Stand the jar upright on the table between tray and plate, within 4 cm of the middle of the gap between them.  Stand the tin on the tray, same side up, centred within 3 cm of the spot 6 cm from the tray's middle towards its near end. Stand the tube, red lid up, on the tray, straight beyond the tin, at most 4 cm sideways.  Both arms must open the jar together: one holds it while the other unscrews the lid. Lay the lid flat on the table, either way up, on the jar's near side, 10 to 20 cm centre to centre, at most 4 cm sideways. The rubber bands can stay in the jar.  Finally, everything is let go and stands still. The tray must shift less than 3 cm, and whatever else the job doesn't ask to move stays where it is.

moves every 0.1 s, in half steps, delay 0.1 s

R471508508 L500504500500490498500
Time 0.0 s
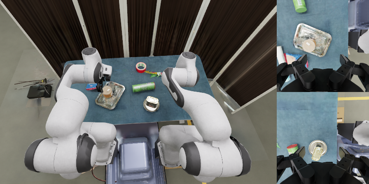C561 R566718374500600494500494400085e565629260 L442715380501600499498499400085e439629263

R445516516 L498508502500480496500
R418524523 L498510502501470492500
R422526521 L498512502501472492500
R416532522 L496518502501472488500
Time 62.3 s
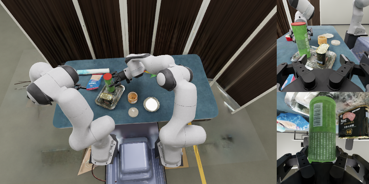C561 R442757415410531468533500406064e553659363 L404748384595531504504500400085e407640338

R500512500
R500510498
R502508496
R502506496
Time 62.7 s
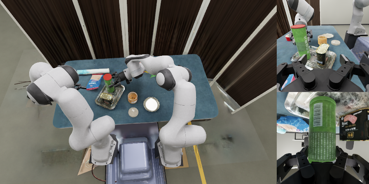C561 R441759415410530469533499406064e553662365 L404748384595531504504500400085e407640338

R504504496
R504504496
R504504496
R504504496
R504504496
R504504496
R504504496
R504504496502498498521
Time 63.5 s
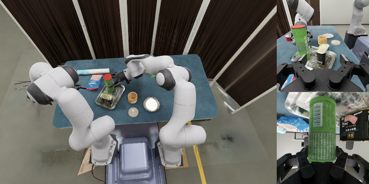C561 R441759415410530469533500406064e553662365 L404748384595531504504500400085e407640338

R504504496502498498521
R504504496502498498521
R504504496500498498514
R502502496
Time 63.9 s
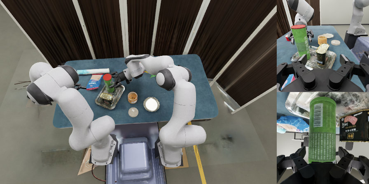C561 R441760415410531468534501406085e553662365 L404748384595531504504500400085e407640338

hold
hold
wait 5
R516494503
R530490508
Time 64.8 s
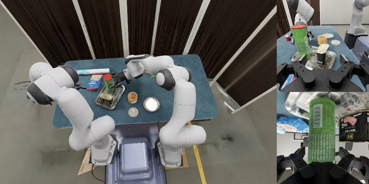C561 R441760415411531468534501406085e553662365 L404748384595531504504500400085e407640338

R557480518
R576468525
R580460525
R579458521
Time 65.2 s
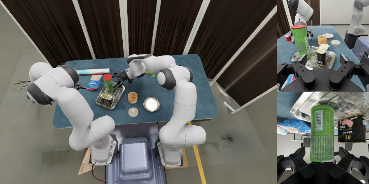C561 R447760418411531468534500406085e555662365 L404748384595531504504500400085e407640338

R567460513
R556464504
R546468499
R540472495
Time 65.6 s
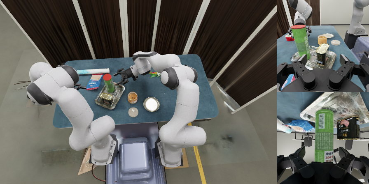C561 R456756422410531468533500406085e560660364 L404748384595531504504500400085e407640338

R536474494
R534476494
R532476494
R532476494
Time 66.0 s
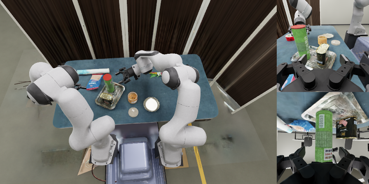C561 R459755423410531468534500406085e561659364 L404748384595531504504500400085e407640338

R532476494
R529478492
R523480490
R519482489
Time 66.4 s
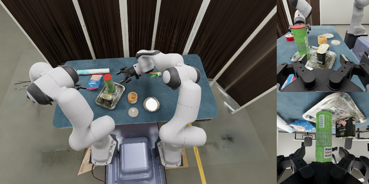C561 R462754424410531468534500406085e562658363 L404748384595531504504500400085e407640338

R515482487
R515482487
R513484489
R511488493
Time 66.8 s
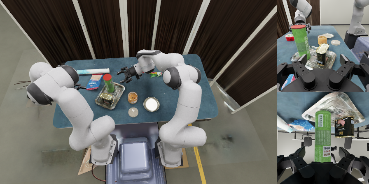C561 R463753423411531468534500406085e563657363 L404748384595531504504500400085e407640338

R506492496
hold
hold
R496504502
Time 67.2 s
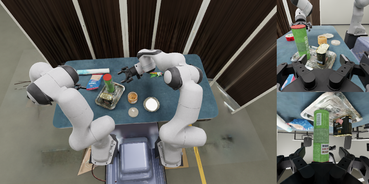C561 R465751422411531468534500406085e563655361 L404748384595531504504500400085e407640338

R496504504
R496504504
R496504504
R496504504
R496502504
R496502504
R496502504
R496502504
R496502504
R496502504
R496502506
R496500506
R496498506
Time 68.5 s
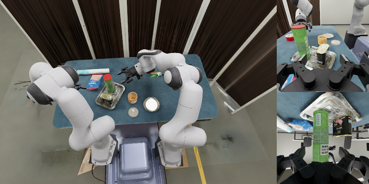C561 R464752422411531467534499406085e563655361 L404748384595531504504500400085e407640338

R496498506
R496498504
hold
hold
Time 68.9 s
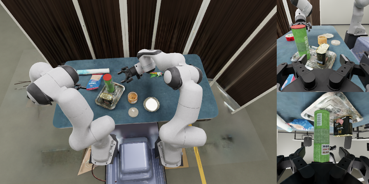C561 R464752423411531468534500406085e563656362 L404748384595531504504500400085e407640338

hold
hold
hold
hold
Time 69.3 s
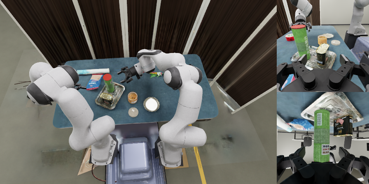C561 R464752423411531468534500406085e563656362 L404748384595531504504500400085e407640338

hold
hold
hold
hold
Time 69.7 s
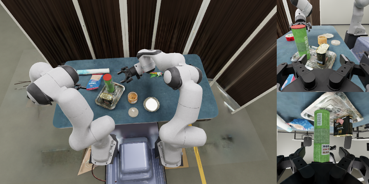C561 R464752423411531468534500406085e563656362 L404748384595531504504500400085e407640338

hold
hold
hold
hold
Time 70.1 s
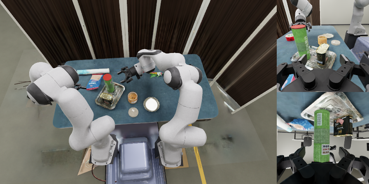C561 R464752423411531468534500406085e563656362 L404748384595531504504500400085e407640338

done
